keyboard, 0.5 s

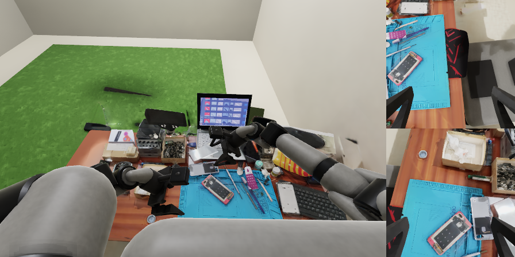R 92 602 430, -64 77 -6, -9 0 100, 89. L -22 551 237, 71 70 -8, -12 1 -99, 89. Base. Camera 907, 1 73 68, 100 -2 0

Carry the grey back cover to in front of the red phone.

L> x1 B 23 -8 0.9
